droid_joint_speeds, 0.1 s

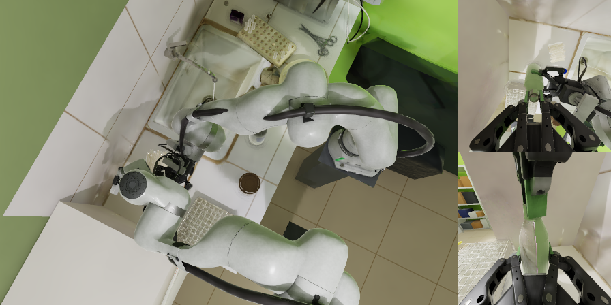R joints 22 38 7 -112 113 116 -151, 528 244 145, 8 99 -15, 100 -9 0, 57. L joints 16 -1 -17 -126 -1 126 -10, 528 235 242, 0 0 -100, 19 -98 0, 27. Camera 283 209 1526, 8 -15 -99, -90 -45 0

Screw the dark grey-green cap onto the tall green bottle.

[0.00, 0.00, 0.00, 0.00, 0.00, -0.01, 0.00, 0.81, -0.02, 0.00, 0.02, 0.00, 0.00, 0.01, 1.68, 1.00]
